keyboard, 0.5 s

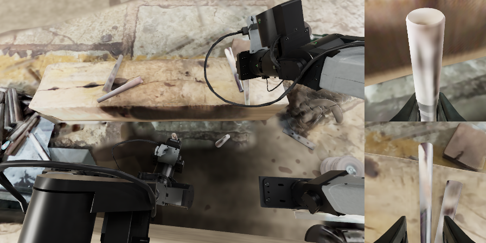R 168 446 296, -13 83 54, 98 1 22, 33. L -40 587 92, 25 42 88, 96 0 -27, 18. Camera 533, -2 96 27, 100 2 0

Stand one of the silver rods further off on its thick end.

R> f1 s1 x1 L> x18
